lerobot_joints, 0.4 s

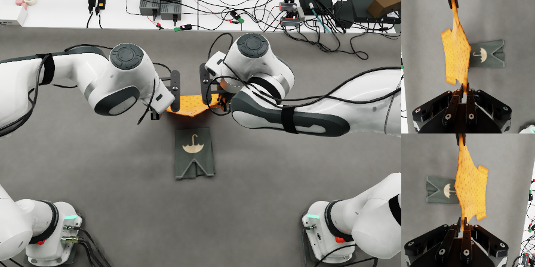R joints 44 1 4 -124 -6 135 -43, 395 -93 266, 16 9 -98, 98 10 17, 11. L joints -42 -5 -6 -132 6 136 35, 367 125 258, 16 -7 -98, -99 -3 -16, 12. Camera -49 4 1023, 39 -3 -92, -1 -100 3
{"right_j1.pos": 43.9, "right_j2.pos": 1.4, "right_j3.pos": 3.6, "right_j4.pos": -123.5, "right_j5.pos": -5.5, "right_j6.pos": 134.6, "right_j7.pos": -43.4, "right_grip.pos": 13, "left_j1.pos": -42.4, "left_j2.pos": -5.5, "left_j3.pos": -6.2, "left_j4.pos": -131.9, "left_j5.pos": 6.2, "left_j6.pos": 135.9, "left_j7.pos": 35.3, "left_grip.pos": 13}

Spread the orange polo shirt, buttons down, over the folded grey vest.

{"right_j1.pos": 45.7, "right_j2.pos": -4.0, "right_j3.pos": 5.7, "right_j4.pos": -136.7, "right_j5.pos": -6.4, "right_j6.pos": 142.4, "right_j7.pos": -36.4, "right_grip.pos": 0, "left_j1.pos": -43.9, "left_j2.pos": -7.2, "left_j3.pos": -9.4, "left_j4.pos": -139.6, "left_j5.pos": 8.0, "left_j6.pos": 141.8, "left_j7.pos": 27.3, "left_grip.pos": 0}
